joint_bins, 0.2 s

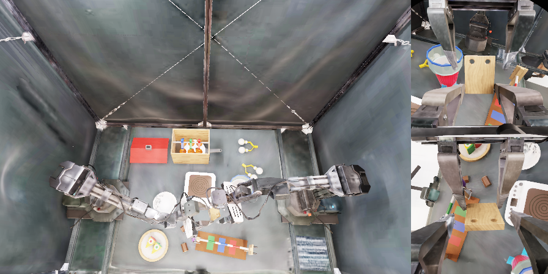R joints 5 -13 17 17 47 -11, -82 -50 268, -26 59 -77, 96 21 -16, 68. L joints -21 -1 23 74 27 -98, -92 -26 238, 12 -89 -44, -96 -22 17, 45. Camera -226 7 1233, 43 -1 -90, 2 -100 2

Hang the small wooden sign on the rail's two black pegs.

128 128 128 128 128 128 255 128 128 128 128 128 128 114
